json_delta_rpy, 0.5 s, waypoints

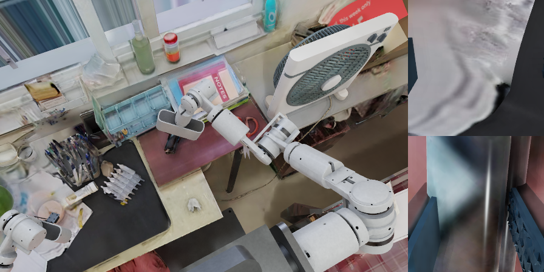R 551 -123 61, 15 18 -97, -62 -75 -24, 29. L 401 383 66, 1 0 -100, -67 -74 -1, 58. Camera 62 -8 1217, 35 -18 -92, -45 -89 0

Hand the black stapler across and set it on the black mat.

{"right": {"position": {"x": -69.1, "y": 58.4, "z": 76.0}, "rotation": {"roll": 2.7, "pitch": 2.6, "yaw": -15.0}, "grip": 0.20}}
